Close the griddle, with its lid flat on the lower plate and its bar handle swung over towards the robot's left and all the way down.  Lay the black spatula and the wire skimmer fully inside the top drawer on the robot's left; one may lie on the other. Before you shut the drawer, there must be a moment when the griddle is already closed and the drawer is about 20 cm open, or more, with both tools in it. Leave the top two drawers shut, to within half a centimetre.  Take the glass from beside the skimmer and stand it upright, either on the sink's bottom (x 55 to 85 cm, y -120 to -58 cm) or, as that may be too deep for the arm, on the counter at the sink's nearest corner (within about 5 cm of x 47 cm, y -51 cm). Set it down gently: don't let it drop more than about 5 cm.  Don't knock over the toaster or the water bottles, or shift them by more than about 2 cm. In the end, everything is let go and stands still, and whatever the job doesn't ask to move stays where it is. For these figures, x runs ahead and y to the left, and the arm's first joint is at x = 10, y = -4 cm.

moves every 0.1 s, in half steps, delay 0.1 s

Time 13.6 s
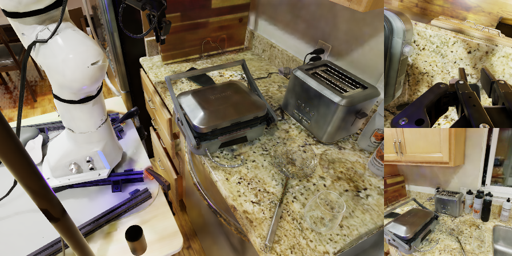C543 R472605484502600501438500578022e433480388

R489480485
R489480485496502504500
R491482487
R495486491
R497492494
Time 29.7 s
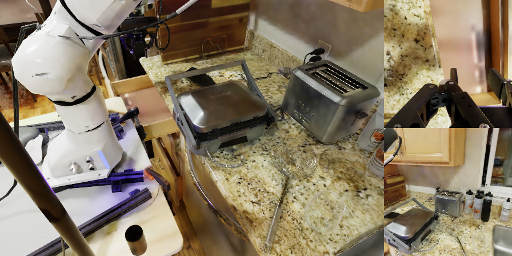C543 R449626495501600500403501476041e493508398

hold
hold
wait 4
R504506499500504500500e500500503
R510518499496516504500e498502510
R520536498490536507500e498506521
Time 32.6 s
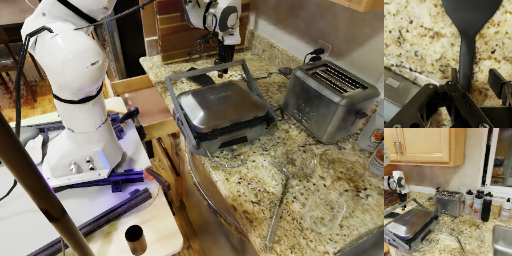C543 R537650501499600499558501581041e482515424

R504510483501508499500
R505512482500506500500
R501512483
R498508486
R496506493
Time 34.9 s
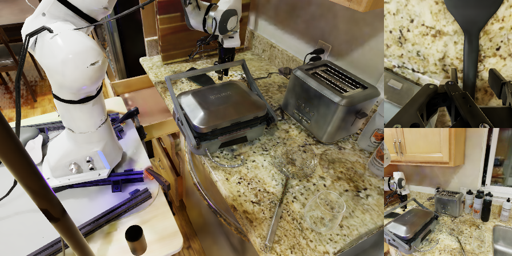C543 R537652498499600499561501579041e483515424

R505580514
R511576517
R513562518500494497500
R516548518499494496500
R518540516500494494500
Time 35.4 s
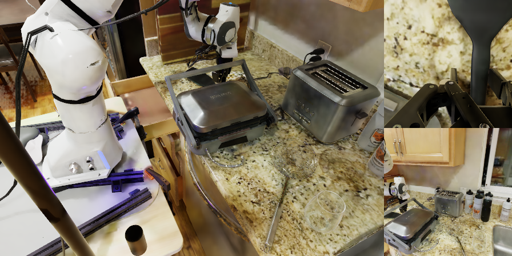C543 R535663498497600499561502579041e485521426

R518534516500496494500
R518530514500496494500
R516526512499496496500
R516524512499496496460
R515522511499496496460
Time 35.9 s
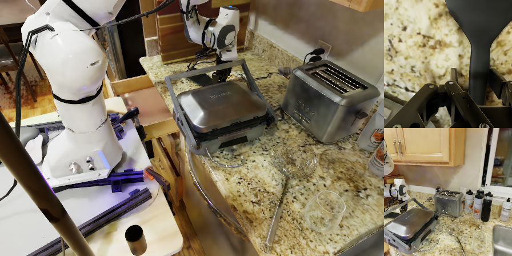C543 R536665499497600500561502579040e486523427

R515520511499496496462
R514520509499496496471
R512520508499496496475
R510520505499498496475
R506518500499498499475
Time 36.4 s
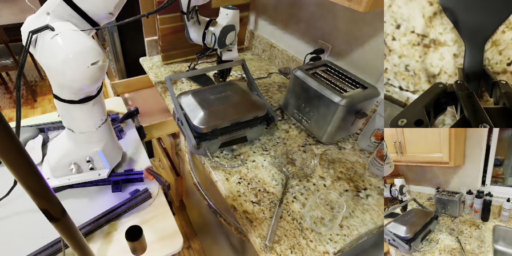C543 R537665500499600500560501580024e486524427

R503520497
R503496497
R502474496
R496452498499496499490
R490432498499490499490
R473426497497476500490
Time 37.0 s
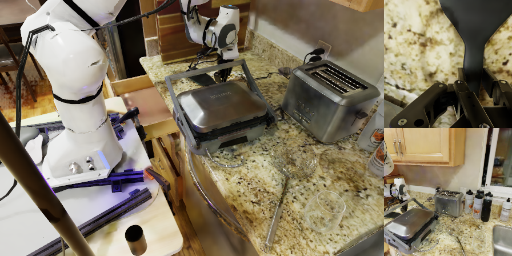C543 R538664501500600500558500581024e486524428

R455426495497466503490
R441440489496460504490
R441452483496462504490
R447462478496466504490
R461468476496478504490
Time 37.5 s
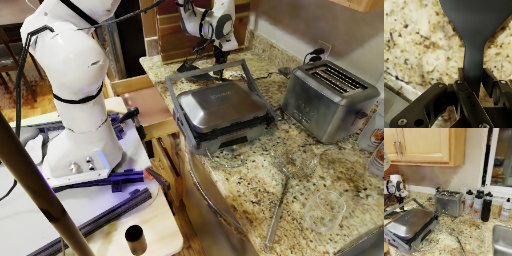C543 R533657505501600501541499591024e483519426

R469470475497482503490
R470470476497482503490
R470470479497482503490
R467470482497480503490
R467470482497480503490
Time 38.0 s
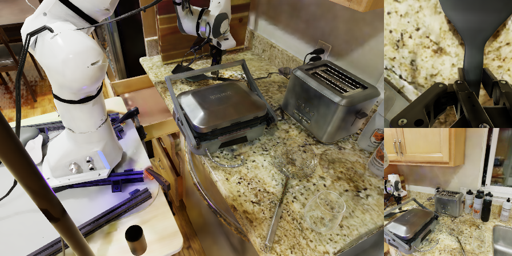C543 R529656504500600500529499596024e483517425

R473470482499486501490
R478472479499492501490
R485472478
R487474480
R488474481
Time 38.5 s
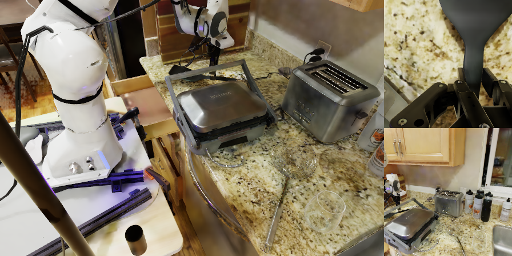C543 R527655504500600500522500598024e482516425

R489476483
R492482485
R493490490
R496498496
R497504500
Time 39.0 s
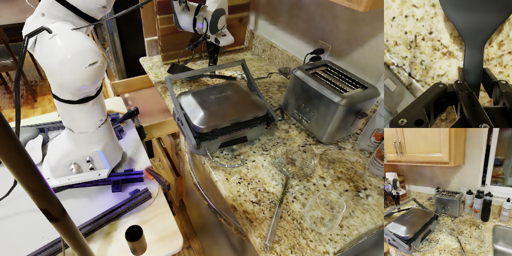C543 R525652502500600500522500598024e481513422

R500506503
R503506503
R504504504
R504504504
R504504504
R504504504
R505504506
R505504506
R504504504
R503506506
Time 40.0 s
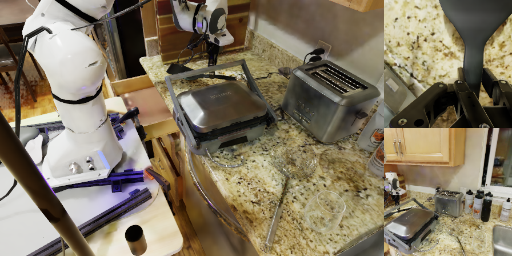C543 R525652501500600500521500598024e481512422

R501506504
R500504503
hold
hold
hold
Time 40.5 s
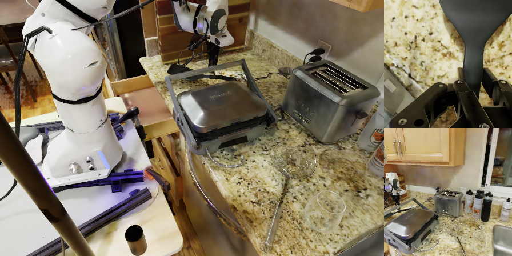C543 R525653502500600500522500598024e481513423

hold
R470498503499482499490
R442496507499466499490
R415496510500454500490
R400494510500448500490
R398490504500444500490
R401486501501444499490
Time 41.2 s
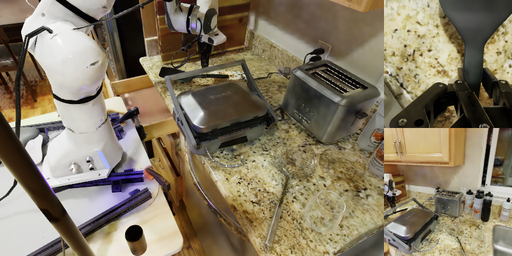C543 R514654505499600498500502600024e480513424

R404482499503442500490
R404480499504442499490
R405480500504442499490
R405482500506442497490
R404482501506442497490
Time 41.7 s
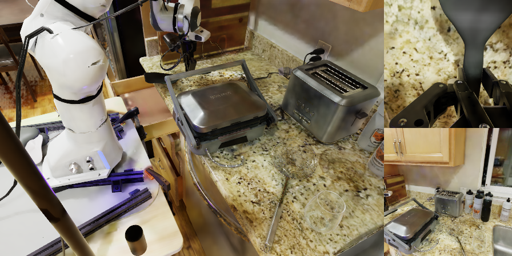C543 R497653508499600497465503594024e476511425

R402482500506444497490
R404484501504444499490
R405484500506442500490
R409484502506442497490
R414486500506442497490
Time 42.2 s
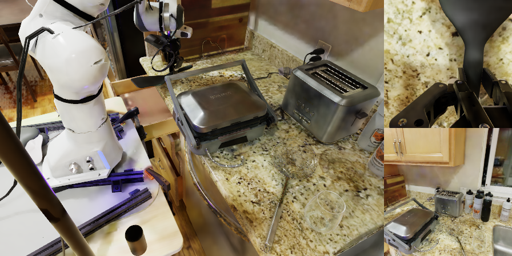C543 R479653510500600497434502575024e472509427

R419486501504442496490
R419488501505442493490
R425488501505442493490
R426490500503442492490
R429490500503442492490
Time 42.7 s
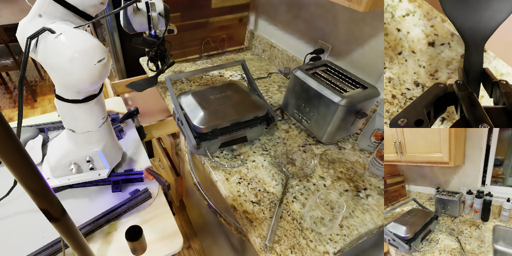C543 R466653512503600498414504551024e468509429

R431492498503444492490
R434494498502444490490
R435496497502444490490
R436498499502442490490
R436498499501442489490
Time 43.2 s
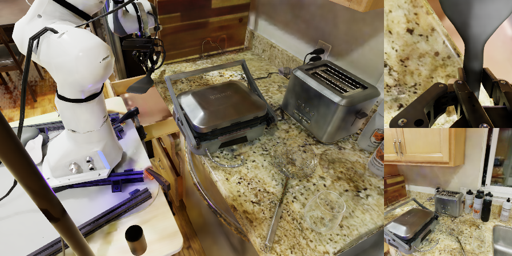C543 R452653514511599501402510515024e463509432

R436502499499442490490
R436506499499442490490
R436520499499442490490
R436532499498444489490
R448558496498454491490
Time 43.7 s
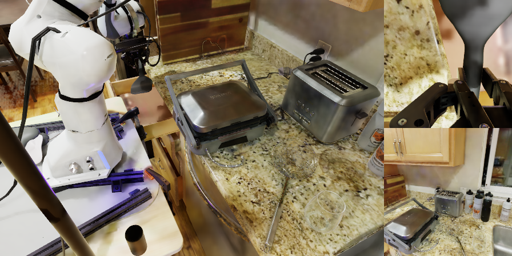C543 R441654516517598506404518480024e458510435

R460580498497464494490
R473586503499472496490
R481596506500482500490
R484602509501490504490
R485604511504496507490
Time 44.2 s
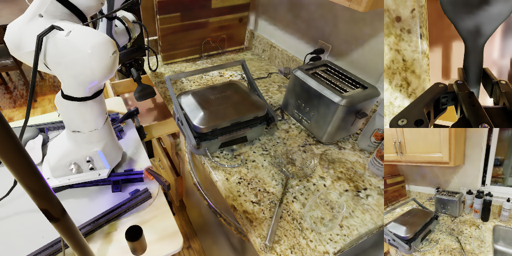C543 R437667515523597507411523461024e455517442

R484608509504498507490
R483610511504498507490
R480608510505500509490
R478608512505500509490
R478608512507500507490
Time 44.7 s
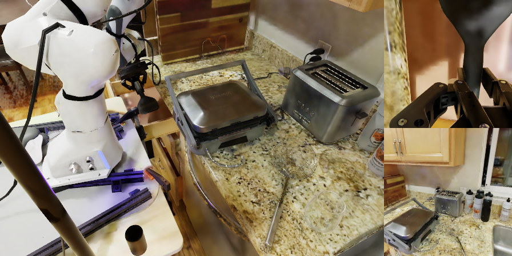C543 R438686515523597506411523460024e454531449

R480606510507500507490
R478594509507500507490
R477582510505500509490
R477560510505500509490
R478544512505498509490
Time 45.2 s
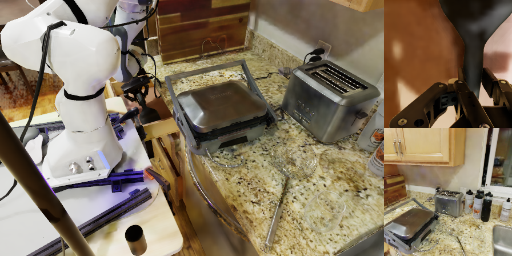C543 R438702515523597506411523460024e453545454

R480526510504498507490
R480514508504498507490
R480506505504498507519
R480506502504498507519
R480506499504498507519
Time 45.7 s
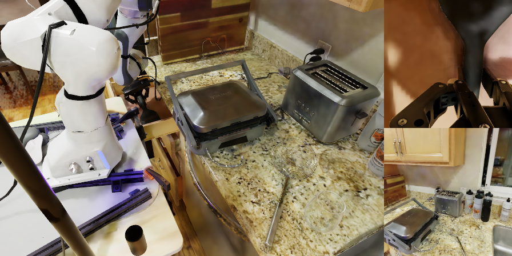C543 R438706516523597507411523460024e452549455

R480506499504498507512
R480462496503500506500
R485416495
R489370491
R492336485
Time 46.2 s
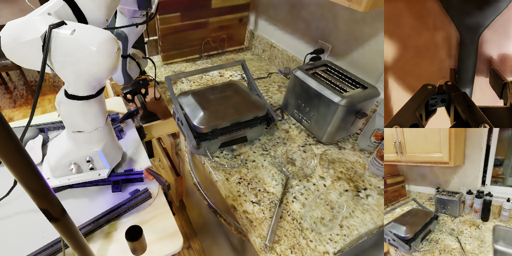C543 R435704518520598509411522460044e452547454

R497362476
R507358461493502501500
R511356450490502504500
R514344438487504509508
R521332432485506513508
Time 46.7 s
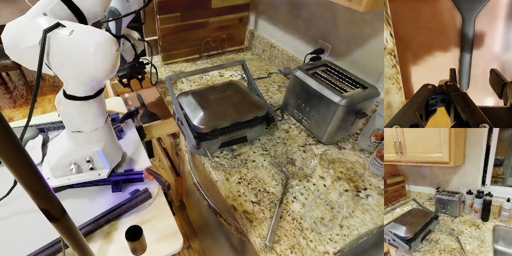C543 R433681520516598511409519462045e454530448

R523370436485502508512
R527370429485504508507
R525370420484504512505
R528360409484508515505
R538350400485510513505
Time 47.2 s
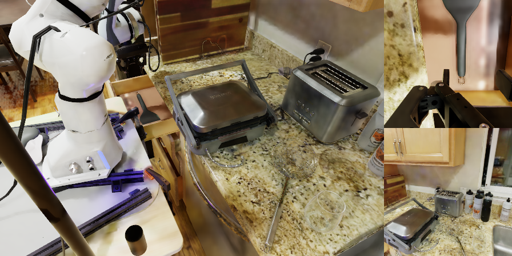C543 R435658516506600507406508467059e461513436

R537388410488506505509
R546396396489506499500
R545402383489508499500
R555396368490512498500
R552420388492508494500
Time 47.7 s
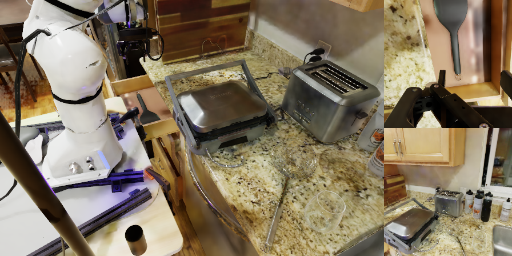C543 R440638507497600504403498475068e463498419

R564422377491510490500
R561424371489512488507
R550442389491508490507
R562442384491508484500
R551460396489506483500
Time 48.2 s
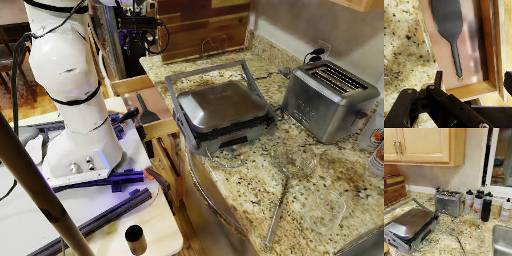C543 R448624494493600505402494483075e450485402

R560446385489510485500
R571430373489514485500
R580414362491516487506
R562428390494512487506
R556424389495512488500
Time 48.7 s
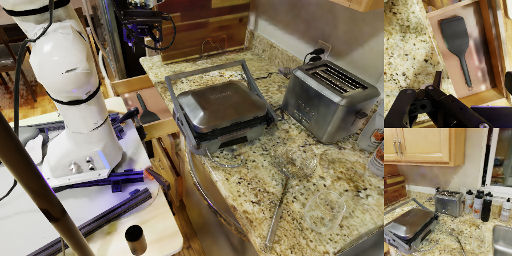C543 R457615481495600502401496491077e426481391

R551424383496514493500
R555418371496518496500
R542440394497514497500
R519464423497508500500
R497490449
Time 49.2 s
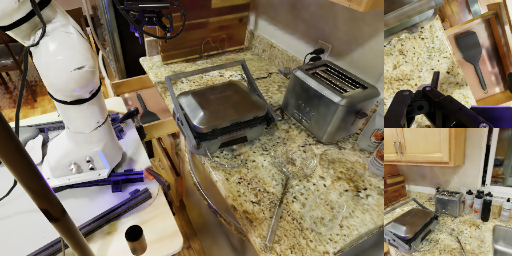C543 R469599466501600502400501501081e407484377

R488506463
R487510468
R489510470
R493506474
R498502483
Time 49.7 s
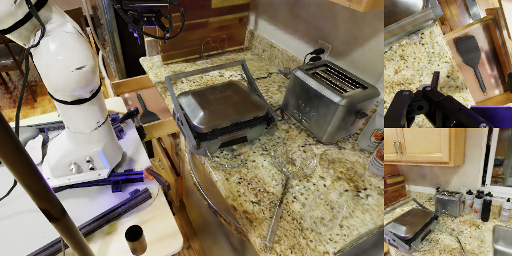C543 R468599462500600501400500502081e404485374

R502498490
R504498496
R504498499
hold
hold
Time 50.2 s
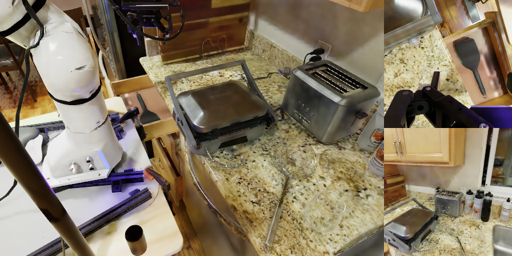C543 R468598460500600500400500502081e402486373

R500502503
R498502504
R498502504
R498502504
R498502504
hold
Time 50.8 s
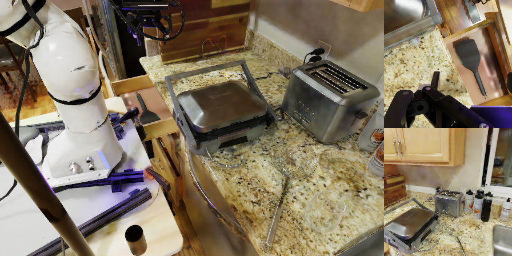C543 R468599460500600500400500502081e401486373

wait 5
R501500504
R501498504
R503498503
hold
hold
hold
hold
R510498502e504498502
R534494510503502500500e522490515
R573486520506504503500e551480535
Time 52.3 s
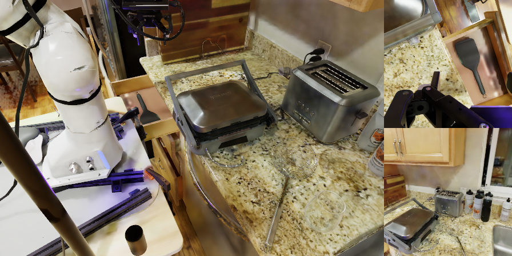C543 R469598460500600500400500502081e403486374

R626480525508506506500e591470555
R687480518511508509500e636462571
R748490501515510511500e681462576
R802506465515516511500e723470569
R728518468511510509500e682482548
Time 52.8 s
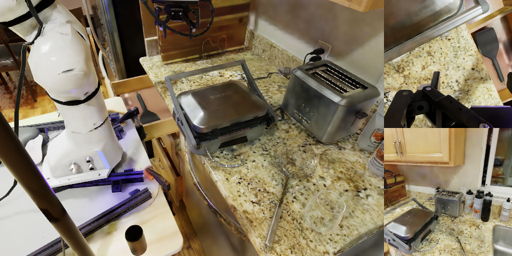C543 R496593461500600507401499510081e416482382

R751536428510514508500e701498530
R776556375508516503500e713516508
R714544396506512500500e661518499
R743566327501516499500e679536480
R661556383499508499500e627530484
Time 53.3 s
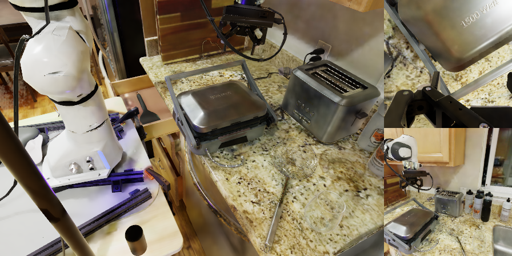C543 R544598440498599514403495524081e449481385

R690576310496514496500e646548461
R635558360497508497500e608538467
R657584281494512497500e627556443
R653612214489516497500e637576421
R616592272490510498500e606564435
